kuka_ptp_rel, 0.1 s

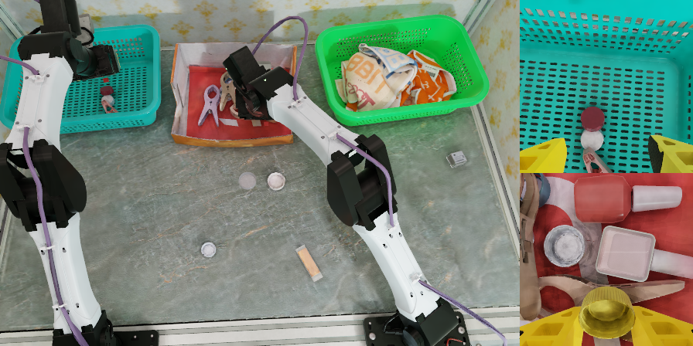R joints 32 149 136 -52 12 31, 523 -17 42, 45 3 -89, -2 -100 -5, 30. L joints 7 142 138 -53 -2 -6, 605 345 125, 54 6 -84, 17 -98 3, 53. Camera 1 -2 858, 39 -1 -92, -6 -100 -1

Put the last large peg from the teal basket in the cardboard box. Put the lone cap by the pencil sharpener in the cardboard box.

R: PTP_REL {A1 -0.04, A2 0.44, A3 0.87, A4 -0.50, A5 -0.10, A6 -0.02}
R: GRIP(23.1)
L: PTP_REL {A1 0.16, A2 0.07, A3 -0.42, A4 0.38, A5 0.06, A6 0.08}
L: GRIP(53.9)
